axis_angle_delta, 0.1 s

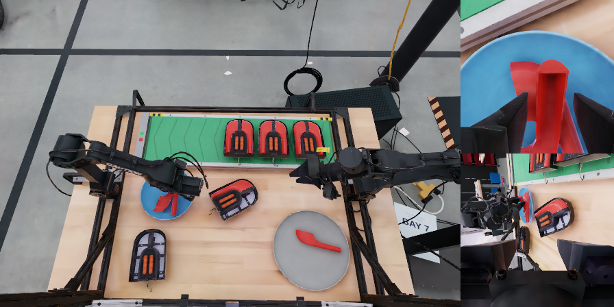R -4 -201 202, 0 87 -50, -1 -50 -87, 59. L 19 207 62, 31 5 -95, -37 -91 -17, 35. Camera -299 3 1034, 41 1 -91, 1 -100 0

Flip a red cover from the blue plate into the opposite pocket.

right position: 0.0 0.0 0.0; rotation: -0.58 -0.17 0.80 0.1; gripper: 6.0
left position: 0.0 0.0 -0.1; rotation: -0.59 -0.27 -0.76 0.1; gripper: 2.6
